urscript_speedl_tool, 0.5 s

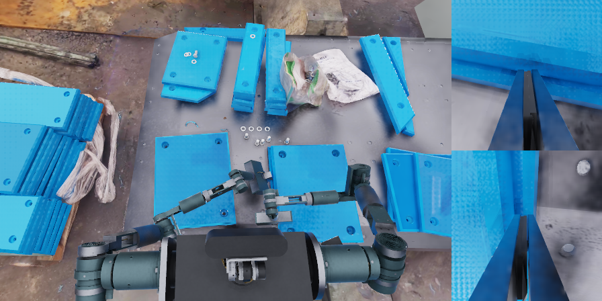R 234 1307 150, 21 98 -1, -98 21 -3, 0. L 222 1323 355, 64 76 12, 23 -4 -97, 0. Camera 1396, 0 93 36, 100 -1 0

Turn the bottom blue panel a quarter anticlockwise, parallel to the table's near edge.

speedl(in_tool([-0.002, -0.001, -0.053, 0.00, 0.00, 0.00]), a=5) # right
rq_move(255) # right
speedl(in_tool([0.026, -0.001, -0.044, 0.00, 0.00, 0.00]), a=5) # left
rq_move(255) # left
